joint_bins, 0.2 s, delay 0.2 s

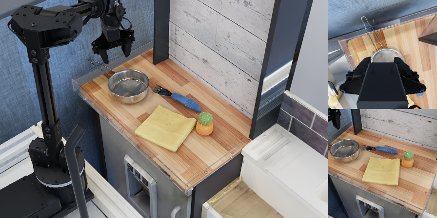R joints 35 6 19 6 54 -44, 263 196 104, 9 13 -99, 97 -24 6, 42. Camera -184 -559 816, 43 55 -72, 78 -62 0

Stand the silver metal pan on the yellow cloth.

129 131 126 130 129 124 216
